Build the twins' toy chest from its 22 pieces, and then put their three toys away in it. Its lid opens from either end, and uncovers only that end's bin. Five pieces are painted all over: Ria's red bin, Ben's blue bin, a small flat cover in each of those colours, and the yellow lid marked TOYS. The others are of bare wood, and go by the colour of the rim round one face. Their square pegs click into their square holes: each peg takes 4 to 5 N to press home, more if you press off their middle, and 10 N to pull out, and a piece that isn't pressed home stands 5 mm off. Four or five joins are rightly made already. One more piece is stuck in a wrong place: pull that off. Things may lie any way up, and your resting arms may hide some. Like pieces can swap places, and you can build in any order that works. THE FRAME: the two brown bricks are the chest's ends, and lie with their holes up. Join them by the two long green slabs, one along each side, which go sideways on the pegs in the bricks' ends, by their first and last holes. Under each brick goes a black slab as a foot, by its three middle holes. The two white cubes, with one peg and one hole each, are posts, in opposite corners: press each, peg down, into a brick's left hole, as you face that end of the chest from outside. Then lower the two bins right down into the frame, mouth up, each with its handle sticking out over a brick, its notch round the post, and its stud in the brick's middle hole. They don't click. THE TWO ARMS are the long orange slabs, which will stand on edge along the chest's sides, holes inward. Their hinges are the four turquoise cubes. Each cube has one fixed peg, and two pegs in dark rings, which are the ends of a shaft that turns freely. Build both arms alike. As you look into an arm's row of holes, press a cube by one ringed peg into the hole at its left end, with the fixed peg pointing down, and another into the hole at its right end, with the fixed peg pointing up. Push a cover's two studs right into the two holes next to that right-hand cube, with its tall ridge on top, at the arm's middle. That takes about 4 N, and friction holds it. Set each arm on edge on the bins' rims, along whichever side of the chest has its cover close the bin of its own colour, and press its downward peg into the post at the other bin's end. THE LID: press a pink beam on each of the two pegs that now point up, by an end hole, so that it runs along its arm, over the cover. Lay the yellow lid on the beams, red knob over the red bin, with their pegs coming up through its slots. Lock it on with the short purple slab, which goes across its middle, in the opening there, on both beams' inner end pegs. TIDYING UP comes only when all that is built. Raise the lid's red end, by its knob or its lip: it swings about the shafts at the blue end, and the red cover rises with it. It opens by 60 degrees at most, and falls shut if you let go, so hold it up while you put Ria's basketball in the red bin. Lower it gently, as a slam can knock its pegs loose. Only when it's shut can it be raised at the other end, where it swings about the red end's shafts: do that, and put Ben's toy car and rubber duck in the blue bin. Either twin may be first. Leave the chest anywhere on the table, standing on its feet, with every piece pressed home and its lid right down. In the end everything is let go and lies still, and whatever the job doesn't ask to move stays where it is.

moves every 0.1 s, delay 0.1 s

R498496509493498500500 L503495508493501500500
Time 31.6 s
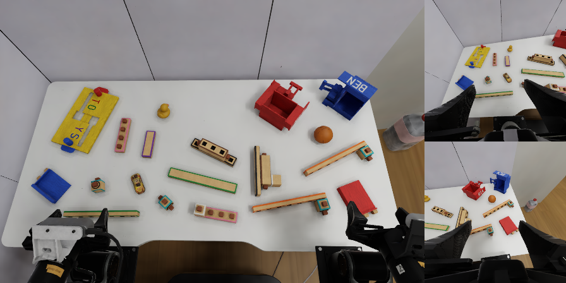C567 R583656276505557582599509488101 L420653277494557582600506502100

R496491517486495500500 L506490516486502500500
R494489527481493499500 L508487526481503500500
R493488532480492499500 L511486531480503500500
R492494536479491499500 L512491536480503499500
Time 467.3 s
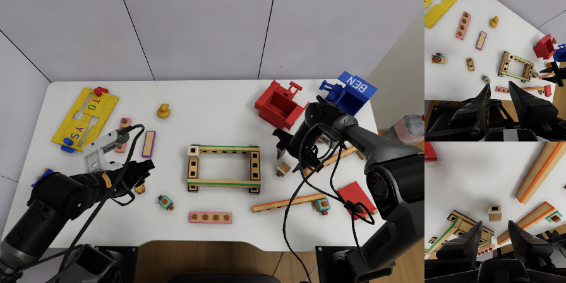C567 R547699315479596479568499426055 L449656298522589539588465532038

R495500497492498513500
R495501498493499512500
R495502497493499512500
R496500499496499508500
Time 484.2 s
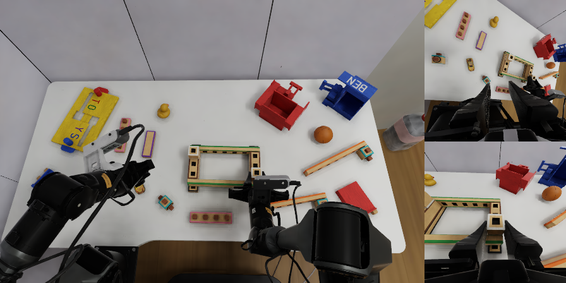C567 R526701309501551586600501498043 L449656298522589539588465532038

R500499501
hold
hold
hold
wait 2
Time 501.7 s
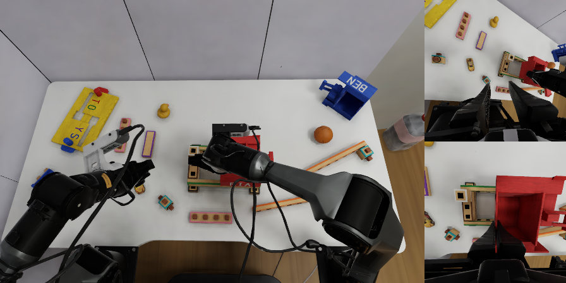C567 R500685309498598521600502496003 L449656298522589539588465532038

R508498508503500499498
R508498509503500498498
R507499509503500498498
R507498509503501498498
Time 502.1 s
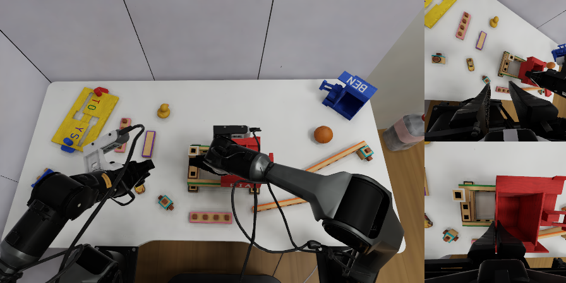C567 R500687309498598521600503496003 L449656298522589539588465532038

R507499508503501498498
R507500508
R506499508
R506498509
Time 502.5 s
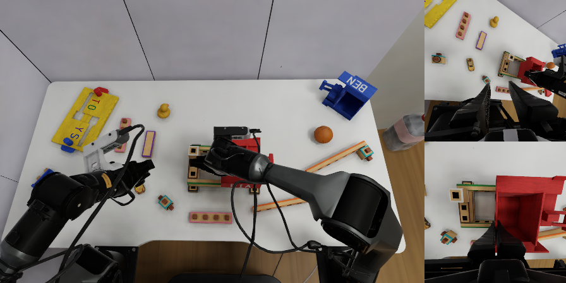C567 R500689309498598522600503496003 L449656298522589539588465532038

R506496509
R506496508
R506496508
R506496508
R506496509
R506496508
R505496508
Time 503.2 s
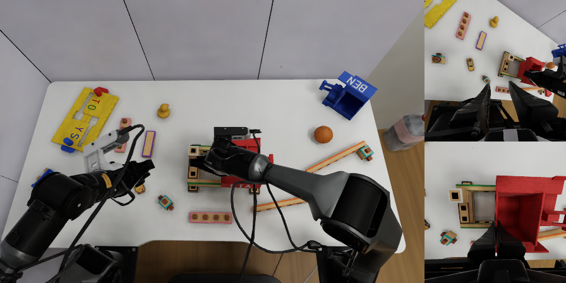C567 R500689310499598522600503495003 L449656298522589539588465532038

R505496507
R505496506
R505496506
R505496506
R505496506
R505496506
R505496506
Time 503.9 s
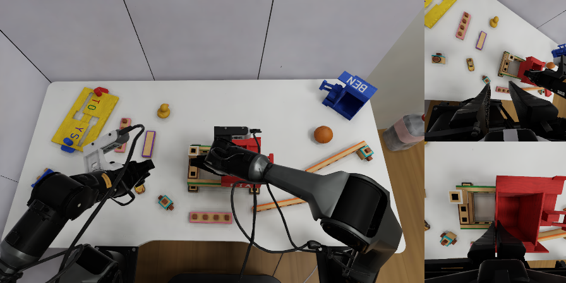C567 R500689310499597523600502495003 L449656298522589539588465532038

R504497505
R502497502
R501497500
R500497500
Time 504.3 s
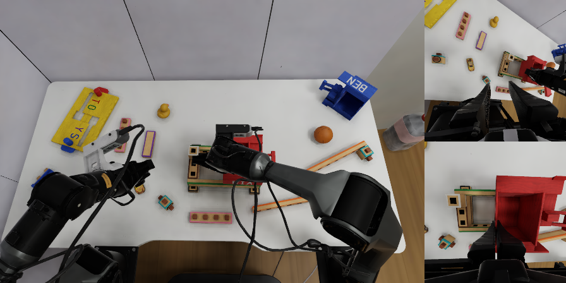C567 R502689312500597524600502495003 L449656298522589540588465532038

R500497500
R500497500
R500497499
R499497499
R499498500
R499497500
R499497500
R498499498
R497501497500499500498
R497501497
R498502497
R499502497
R499503497
R498503497
R498503498
R498503498
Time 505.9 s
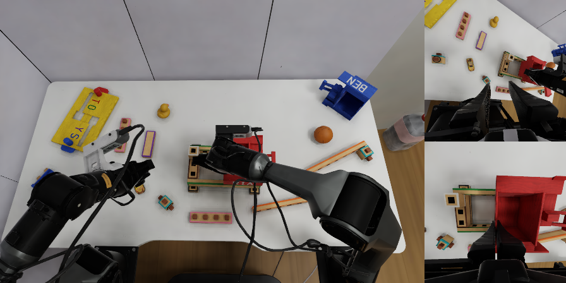C567 R502690312500597524600501495003 L449656298522589540588465532038

R498503498
R498504498
R498505498
R499506498
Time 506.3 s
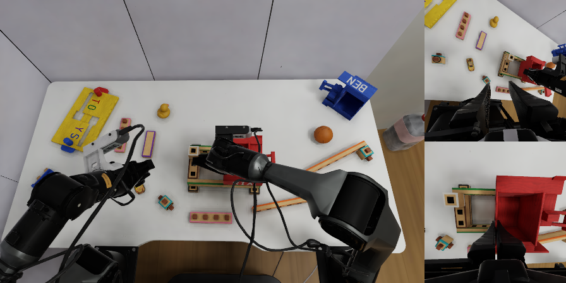C567 R502691312500597524600501496003 L449656298522589539588465532038

R501507499
R502507499
R502508499
R501509499
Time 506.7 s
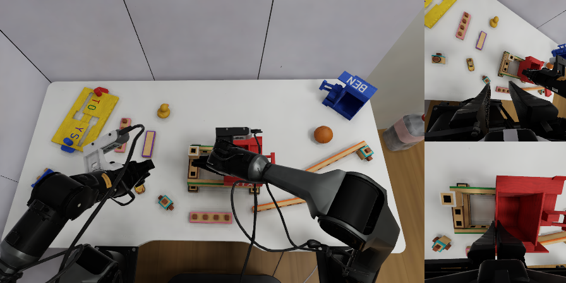C567 R502693312500597524600501497003 L449656298522589539588465532038

R500509499
R500509499
R500509499
R500506500
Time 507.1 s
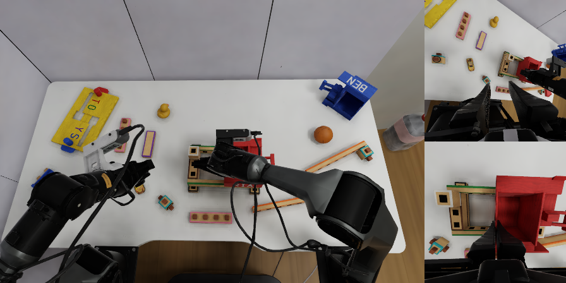C567 R502695311500597524600501497003 L449656298522589539588465532038

R500504499
hold
hold
hold
